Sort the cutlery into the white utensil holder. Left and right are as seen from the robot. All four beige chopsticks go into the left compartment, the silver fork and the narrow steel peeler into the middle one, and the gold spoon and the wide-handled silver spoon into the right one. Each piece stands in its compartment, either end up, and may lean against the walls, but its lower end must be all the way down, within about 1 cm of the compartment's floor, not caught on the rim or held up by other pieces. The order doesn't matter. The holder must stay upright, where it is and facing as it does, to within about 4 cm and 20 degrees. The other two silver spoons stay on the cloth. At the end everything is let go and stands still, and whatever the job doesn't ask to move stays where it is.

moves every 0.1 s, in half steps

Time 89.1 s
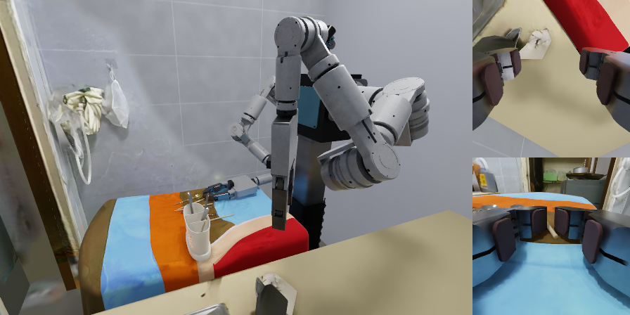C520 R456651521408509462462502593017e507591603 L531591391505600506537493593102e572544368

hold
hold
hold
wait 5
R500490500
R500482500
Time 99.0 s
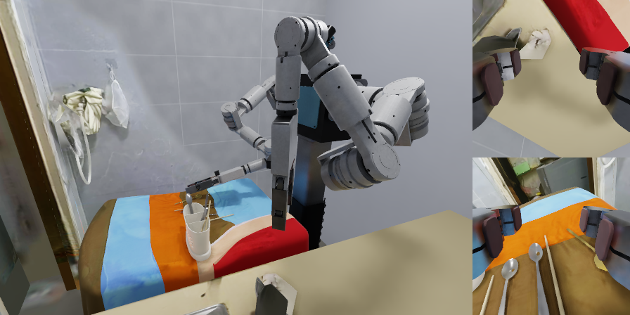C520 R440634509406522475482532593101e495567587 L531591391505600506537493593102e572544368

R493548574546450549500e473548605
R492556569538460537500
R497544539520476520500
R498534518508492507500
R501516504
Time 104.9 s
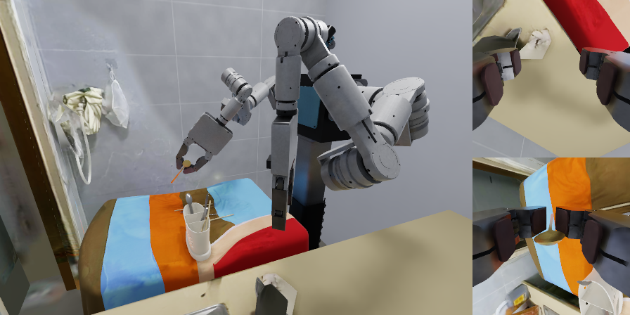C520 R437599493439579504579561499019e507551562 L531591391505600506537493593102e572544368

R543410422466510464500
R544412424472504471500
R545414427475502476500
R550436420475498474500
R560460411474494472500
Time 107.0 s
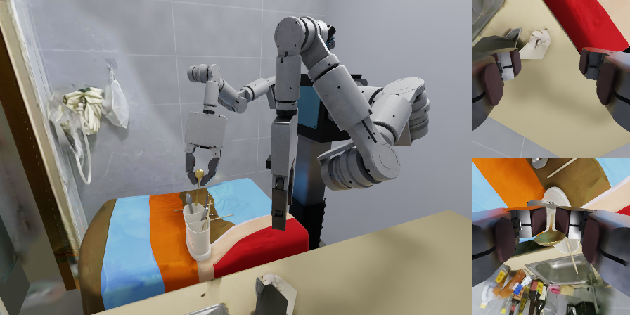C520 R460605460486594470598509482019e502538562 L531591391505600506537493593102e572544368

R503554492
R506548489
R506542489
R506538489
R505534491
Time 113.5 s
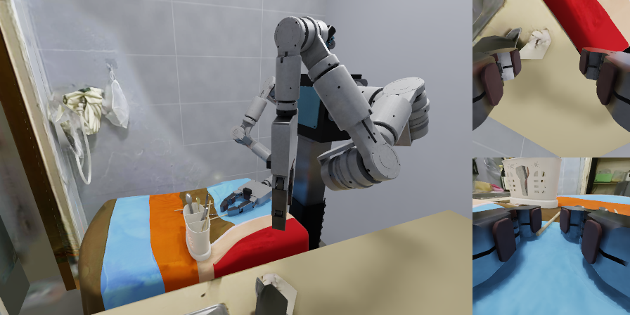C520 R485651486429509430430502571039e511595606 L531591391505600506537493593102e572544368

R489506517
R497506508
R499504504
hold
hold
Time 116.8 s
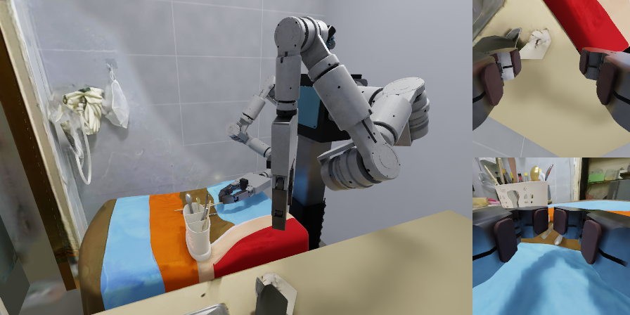C520 R479638491426506433434515573016e506592611 L531591391505600506537493593102e572544368

R415448516463522478500
R393446513459532472500
R391438508455544467500
R387436506451554463500e550520437
R400434507445560457500e563514414
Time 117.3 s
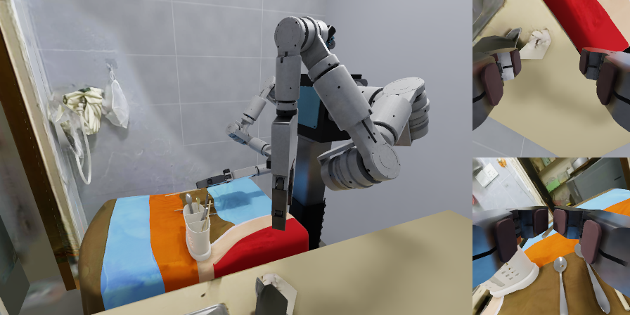C520 R451620494407508464476563574016e511592601 L531591391505600506537493593102e572544368

R412438515444564450500
R429436509443562446500
R440438502442560443500
R450418491443556439500
R461400484445552435500
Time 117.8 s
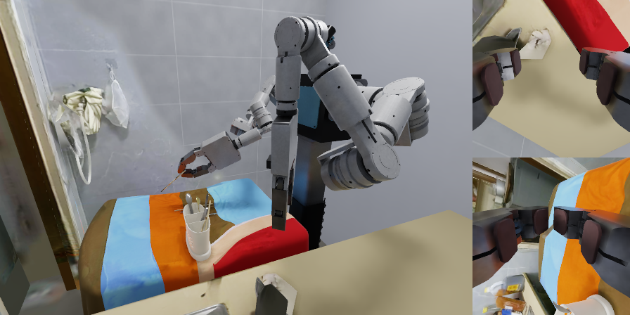C520 R434604495415553503552582525017e519575570 L531591391505600506537493593102e572544368

R487382466450540437500
R501354456457528442500e416266455
R523368442458516447500
R541386432459508449500
R548408419455502448500e479384505
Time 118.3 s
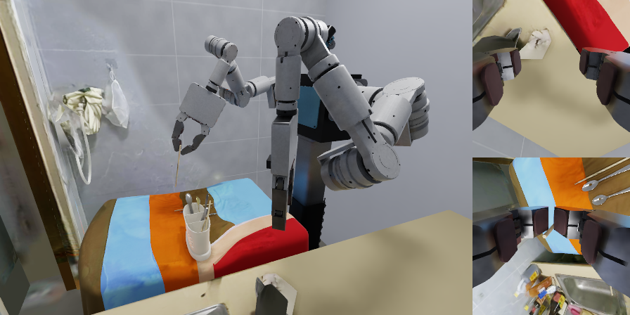C520 R440574480456589486590542485016e504528559 L531591391505600506537493593102e572544368

R549418411451500448500
R541448402455500454500
R542478390459500460500
R543526397473498473500
R539562408488498487500e506518496
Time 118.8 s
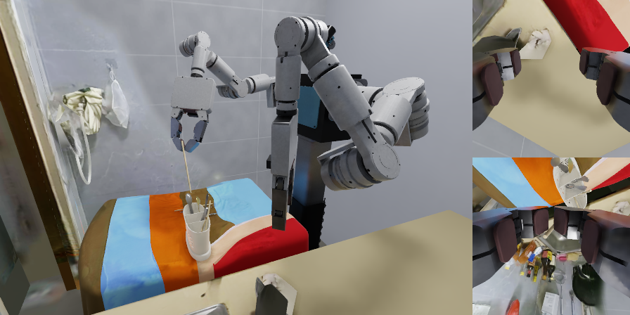C520 R451568452488588453598502479016e502518560 L531591391505600506537493593102e572544368

R533572431497496497500e506518496
R519570458
R513546471502498505500
R511532483
R503516492
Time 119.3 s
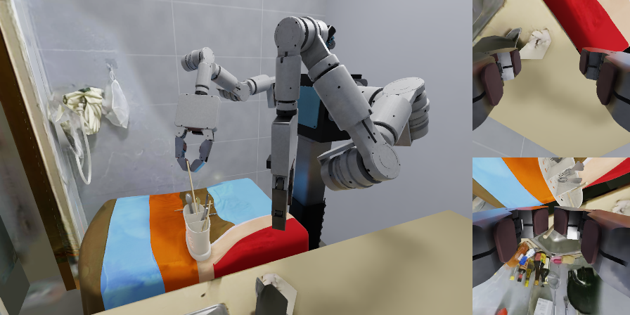C520 R456581442487588454598504481016e504522558 L531591391505600506537493593102e572544368

R500506500
hold
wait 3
R500508500
R502520501499500502500
R504540499499502504500
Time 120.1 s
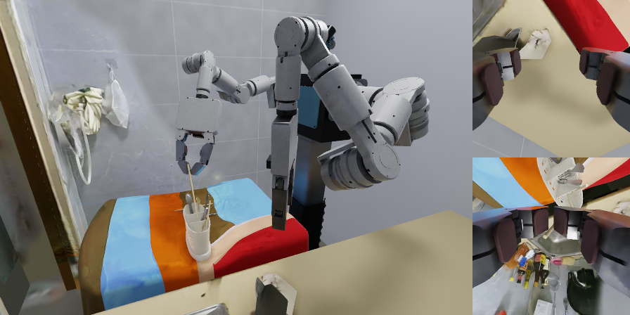C520 R456585442486587453598505480016e504526558 L531591391505600506537493593102e572544368

R504554499e492554512
R508562496501500503500e493546514
R504564495
R508560490
R506554489
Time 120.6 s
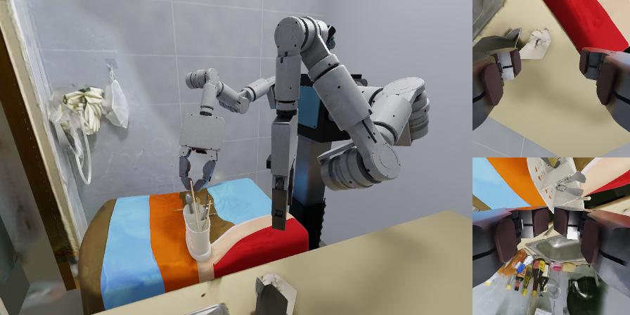C520 R458600440485587453598506480016e504538560 L531591391505600506537493593102e572544368

R503548491
R505542493
R504532495
R501524496
R501512496e493506508
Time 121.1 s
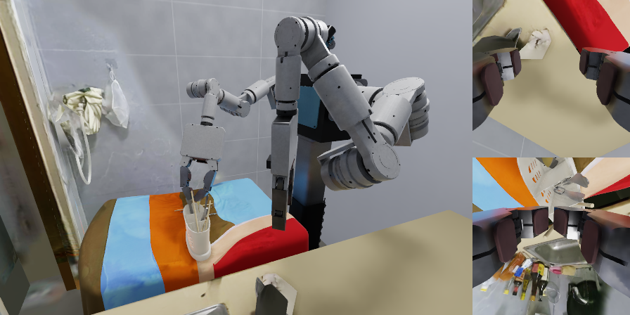C520 R459609438485587453598506480016e505542560 L531591391505600506537493593102e572544368

R503504499e493502508
hold
hold
hold
hold
R500500500499502502512
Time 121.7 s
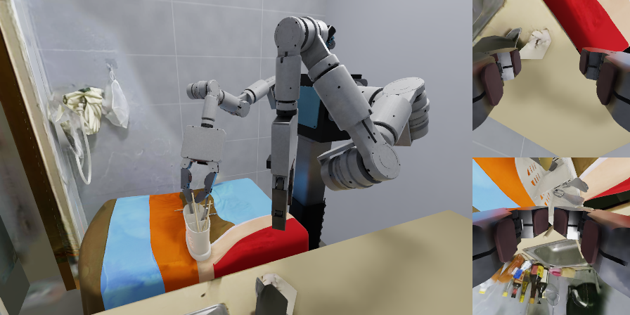C520 R459610438485587454598506480021e505542560 L531591391505600506537493593102e572544368

R500502500499502502512
R501496503
R502486507
R501490504
hold
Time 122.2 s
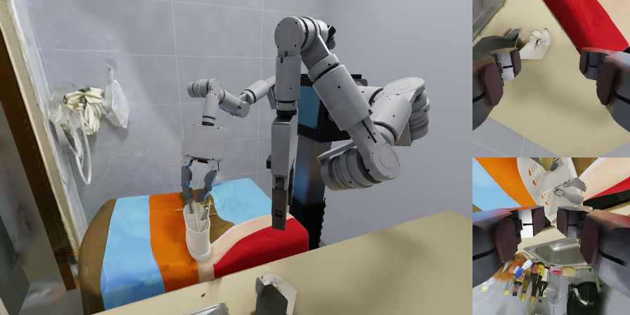C520 R459609439484587454598507479027e504543561 L531591391505600506537493593102e572544368

hold
hold
hold
hold
hold
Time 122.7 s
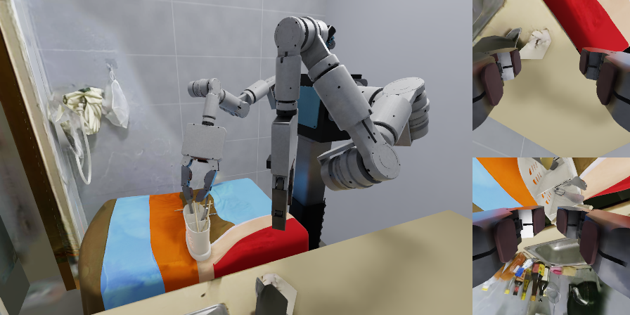C520 R459608439484587454598507479028e504543561 L531591391505600506537493593102e572544368

hold
R497492509
R494484517
R488460528502492501540
R486440538505486504540
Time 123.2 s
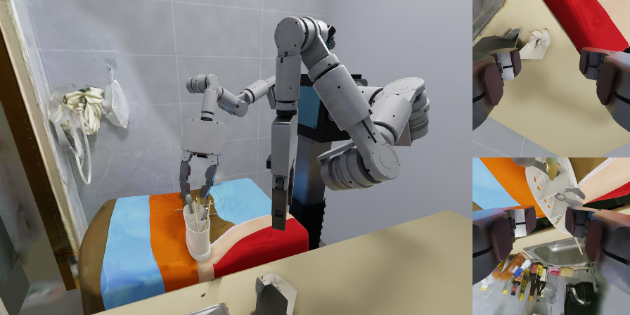C520 R458603444486588455598508483062e502541563 L531591391505600506537493593102e572544368

R478424556518474526540
R476418574529462542533
R470450585540462559513e483458513
R463488591548466574500e486488516
R463530591551466576500
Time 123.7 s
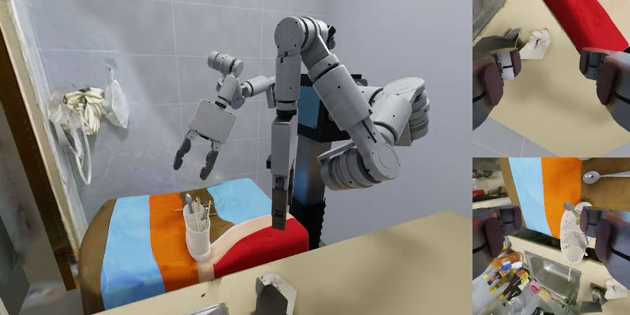C520 R450592466452585477581553525101e498534566 L531591391505600506537493593102e572544368

R468562584554466575500
R472586577551468565500
R474602572548470556500
R479606571549466552500
R488608570554460551500
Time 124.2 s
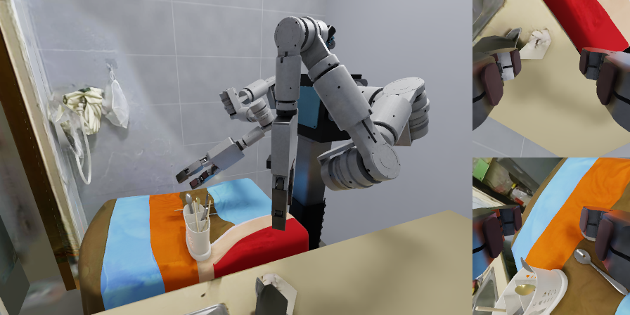C520 R442616487415552489529562573101e497549572 L531591391505600506537493593102e572544368

R510596578561452549500
R529582585566446547500
R535570593563444544500e474560573
R538564601562446539500e467554586
R534566589551456531500
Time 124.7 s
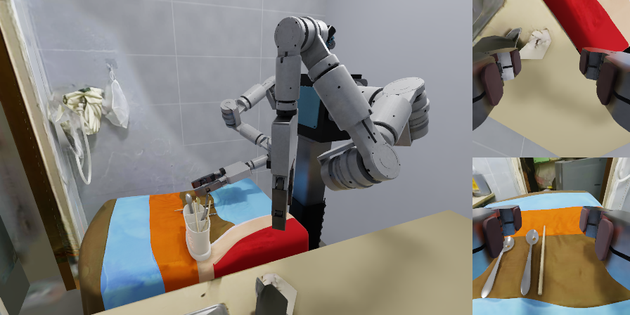C520 R449635510409526466468510594101e492563587 L531591391505600506537493593102e572544368

R526554564538462524500
R514540537521478512500
R505532515508494503500e500532536
R503516503e503528529
R500508506
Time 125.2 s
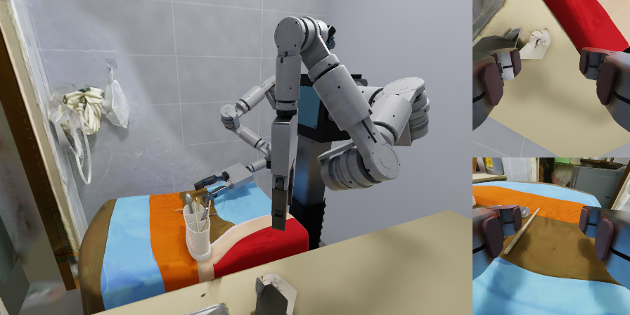C520 R452644517413524457454493589101e490567595 L531591391505600506537493593102e572544368

hold
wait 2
R500512500
R498522499498498499500
R499522502
R499518502e507524522
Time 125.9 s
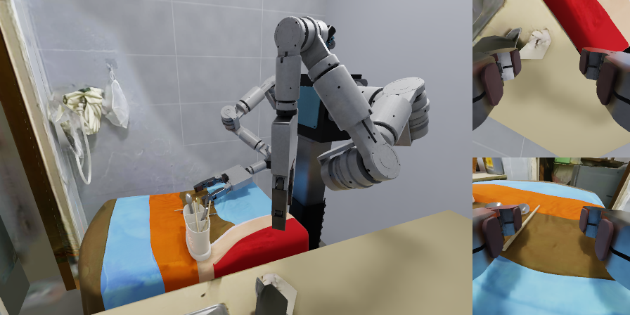C520 R452647517413524456454494589101e491569596 L531591391505600506537493593102e572544368

R500516500e506526524
R499516504
R503508503
R508504503
R511502504
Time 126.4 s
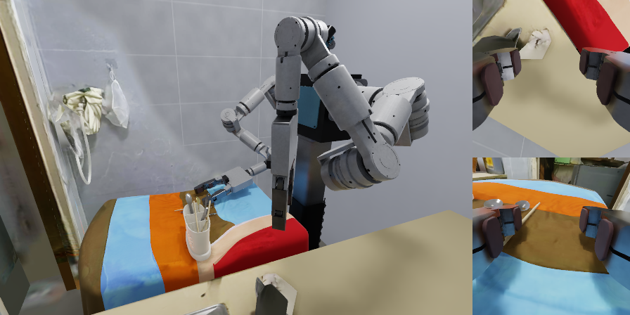C520 R452649517413523457454495589101e492573599 L531591391505600506537493593102e572544368

R515500505e507518515
R521500507e508522518
R523504513
R526502509
R529502508
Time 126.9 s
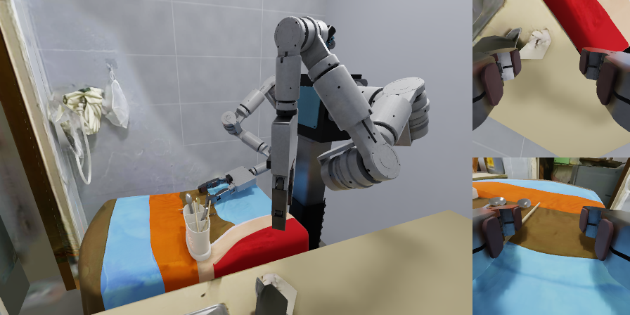C520 R457648519413523457455495589101e494577601 L531591391505600506537493593102e572544368

R529502508
R529502508e515522512
R527500508e514524515
R528502512
R528502510
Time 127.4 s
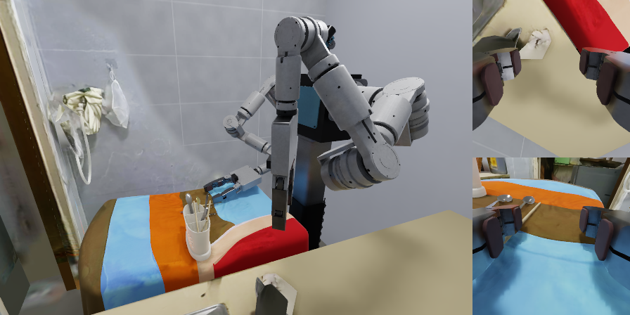C520 R465648522413523457455495589101e498582602 L531591391505600506537493593102e572544368

R526502509
R527502508
R529502508
R525496507e515520512
R521492506e512516515
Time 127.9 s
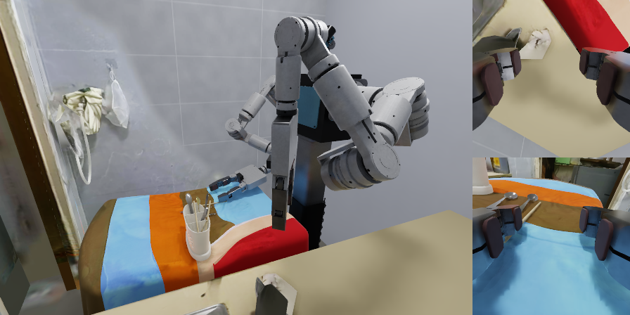C520 R471648524413523457454494589101e501585603 L531591391505600506537493593102e572544368

R519482494492498506500
R521468476481494510500
R532484458483492511500
R541500445486492510500
R533506456490496505500e546538508
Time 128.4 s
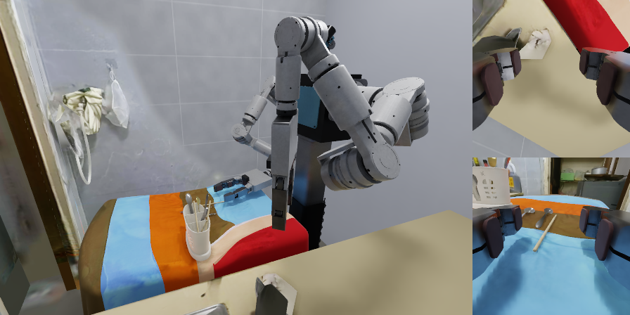C520 R480644515414510449449502586101e509592600 L531591391505600506537493593102e572544368

R520510473495498502500e535534521
R509510493
R502504501
hold
hold
R500502500500500500460
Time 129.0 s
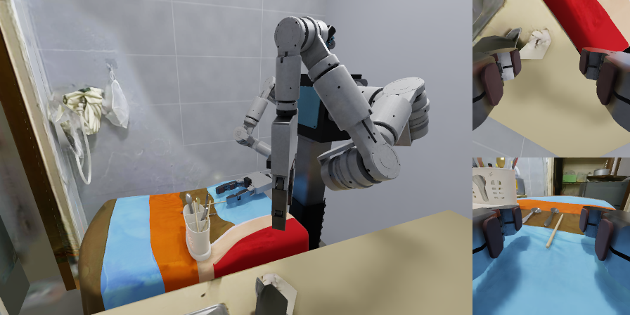C520 R481646513414509449449503586083e513595603 L531591391505600506537493593102e572544368

R500504500500500500460
R497508497500500500474
R494512494500502500479e512512515
R495514496e514516520
R499518504
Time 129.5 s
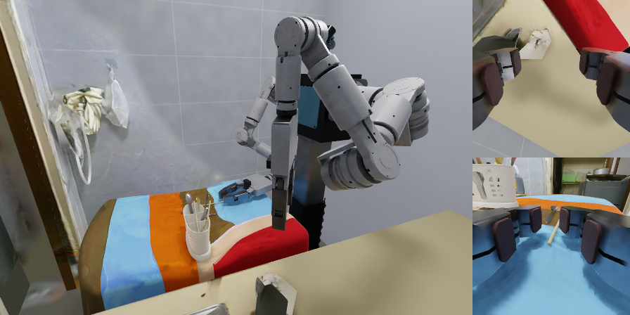C520 R481648512414509450450503586038e515597605 L531591391505600506537493593102e572544368

R499516502
R500516500
R500512500
R499508502e508510518
R497502508500502500500e510512520
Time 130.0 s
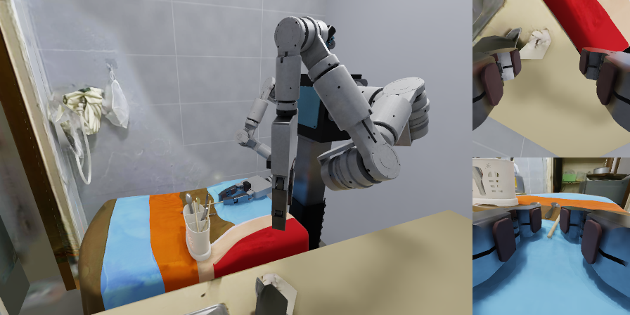C520 R480651512414509450450503586039e517599607 L531591391505600506537493593102e572544368

R494504517502504501500
R491502518502506501500
R491500520500508500500
R490502522500506500500
R491502520500506500500e508508518
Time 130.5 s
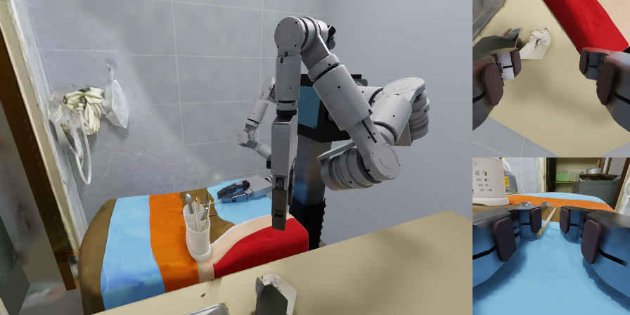C520 R478651517411508455455502589039e518600609 L531591391505600506537493593102e572544368

R487500519500508500500e511510517
R488502521501508498500
R493504513
R496506505
R497504503
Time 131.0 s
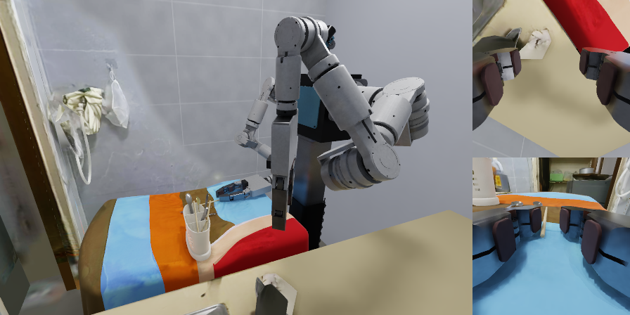C520 R476651520409509458458502591039e520602611 L531591391505600506537493593102e572544368

hold
hold
hold
R500500500500500500479
R500500500499500502479
hold
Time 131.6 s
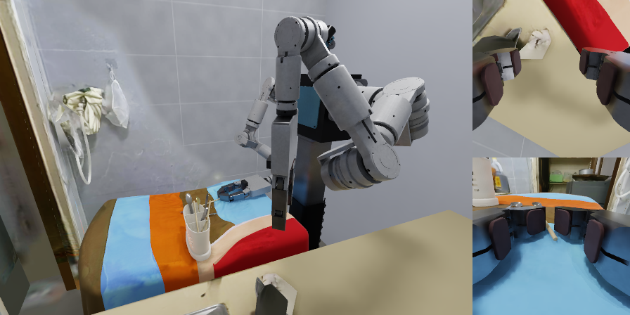C520 R475651520409508459459502591014e520602611 L531591391505600506537493593102e572544368

hold
hold
hold
hold
hold
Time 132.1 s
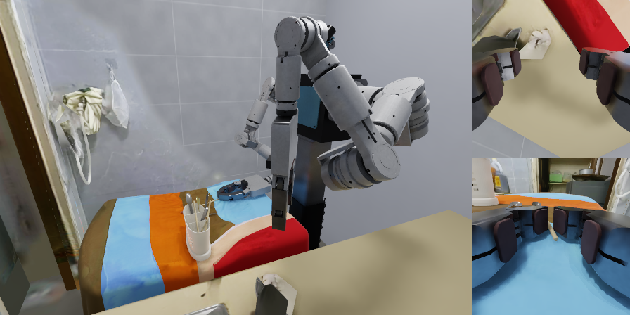C520 R475651521409508459459502591016e520602611 L531591391505600506537493593102e572544368

hold
R500490500
R500482500
R502470501
R500456500
R499462497
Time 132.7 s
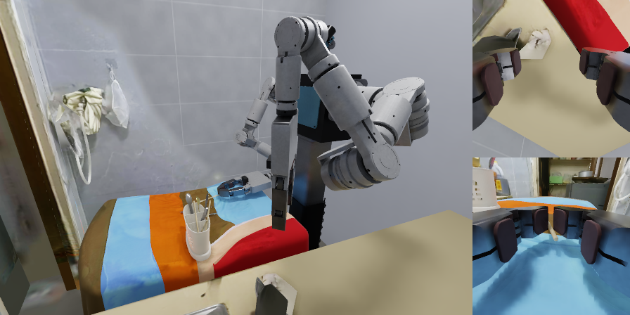C520 R476644520409508459459503591016e517600611 L531591391505600506537493593102e572544368

R499472497
R500486500e499500510
Re502504511
hold
hold
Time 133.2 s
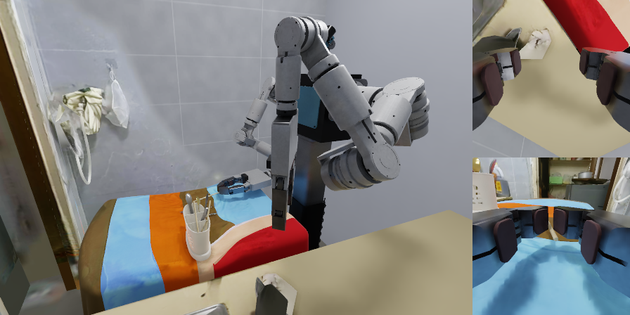C520 R476642521409508459459502591016e516599612 L531591391505600506537493593102e572544368

hold
R489494496494498498500
R479490493489498496500
R458478487479498494500
R443470482470496494500
R421460472464504489500
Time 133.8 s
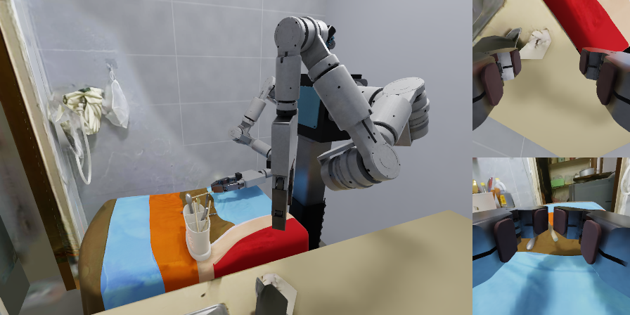C520 R466637517410505456458523588016e511596613 L531591391505600506537493593102e572544368

R406452460457512483500
R406442449451526476500
R409436446447538470500e535504426
R425432448443548463500e554502396
R434434459440556455500
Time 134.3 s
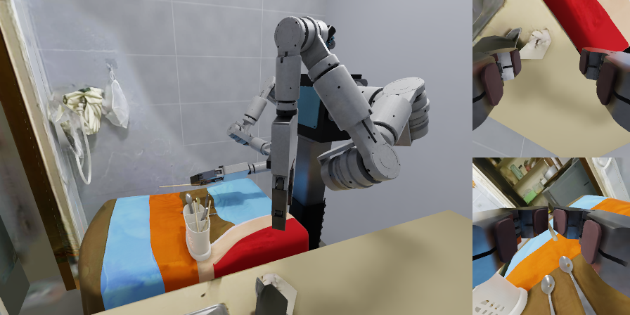C520 R444622504403512478491566575016e514594600 L531591391505600506537493593102e572544368

R454434456437554450500
R466434458439550446500
R479424446440546442500
R490418433439542440500
R505408421446532444500
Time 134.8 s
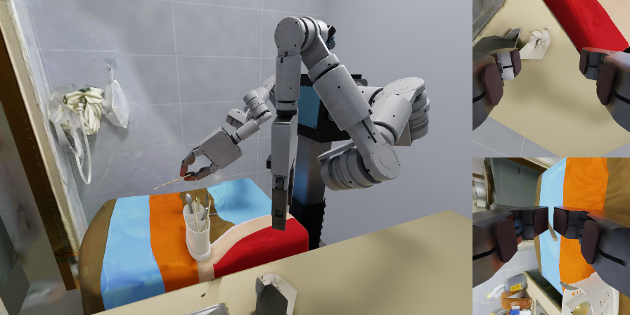C520 R438605488423564501563576512016e514563565 L531591391505600506537493593102e572544368

R508384420456522450500e422290462
R518386421464512459500
R531400424469506463500
R541404428472500466500
R551408429473498469500e504414495
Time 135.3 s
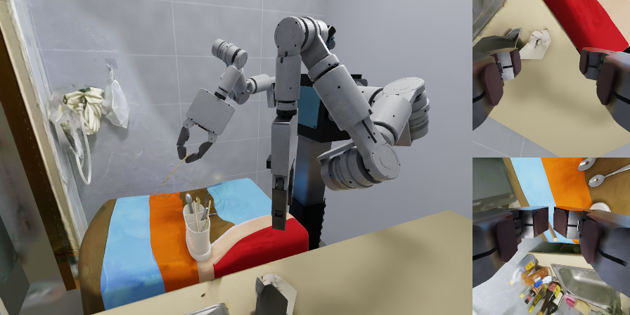C520 R447578467452586482588546487016e504523559 L531591391505600506537493593102e572544368

R557420429474498467500
R562426427474498467500
R569450421471500462500
R571470415470502459500
R563522425476504460500
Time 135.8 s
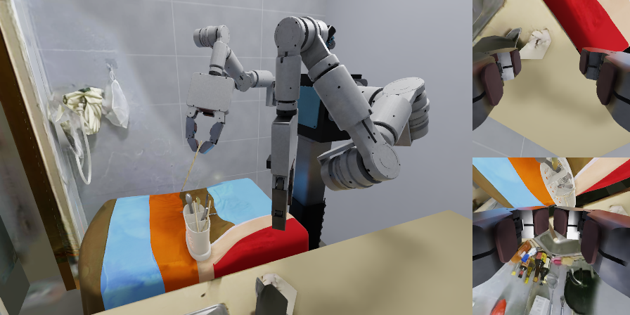C520 R466565445483589458598509480016e506510559 L531591391505600506537493593102e572544368

R552566438482504462500
R541576462491504471500
R529570479496504482500
R519548488498502489500
R513534494500500494500
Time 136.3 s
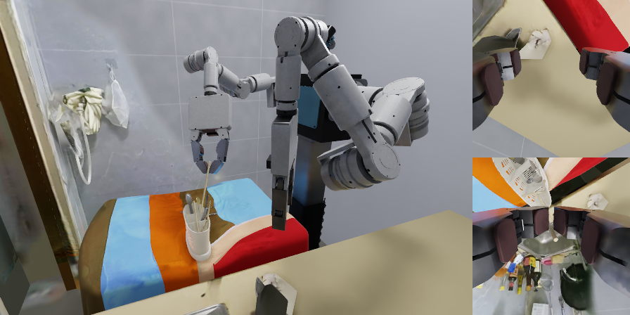C520 R474581437500588452597487477016e505519558 L531591391505600506537493593102e572544368

R505516498
R500504500
hold
hold
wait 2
R498510499
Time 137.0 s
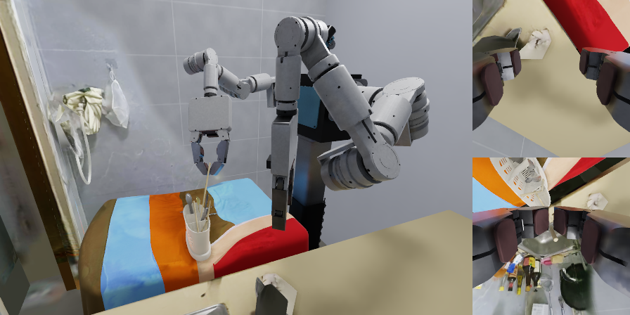C520 R474582437501588452597487477016e504519558 L531591391505600506537493593102e572544368

R494520498
R491538497
R489552496
R493560495
R496560492
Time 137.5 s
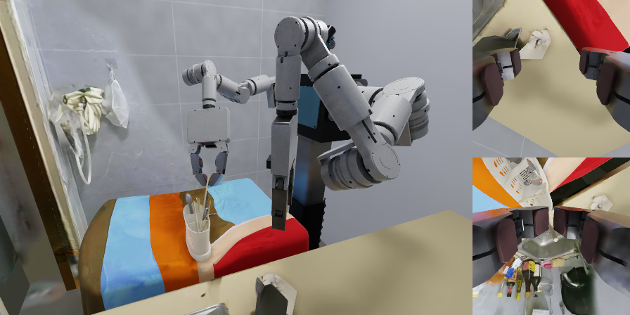C520 R473592435501588452597486478016e504525558 L531591391505600506537493593102e572544368

R497554490
R496546492
R498540493
R498538495
R499530497
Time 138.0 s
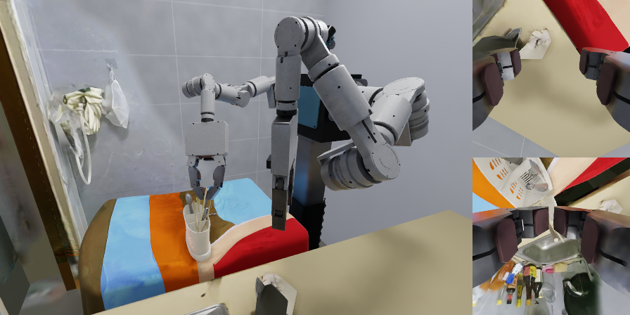C520 R471604433500588452597487477016e504529558 L531591391505600506537493593102e572544368

R501522498
R501512498
hold
hold
hold
hold
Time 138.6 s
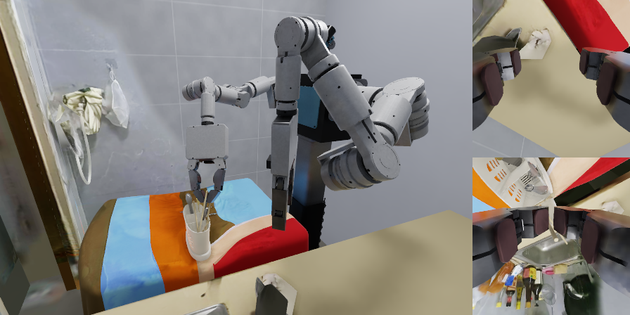C520 R471607433501588452597487477016e504530558 L531591391505600506537493593102e572544368

R500500500500500500512
R500502500500500500512
R499494502
R500486506
R499490504
